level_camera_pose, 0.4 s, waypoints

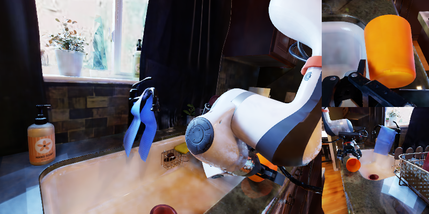R 333 260 447, 74 47 49, 56 -3 -83, 88. Camera 516, 1 18 98, 100 -8 0
R583565362574547549556497417088

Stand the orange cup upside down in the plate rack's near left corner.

R583567365572547551558499418088
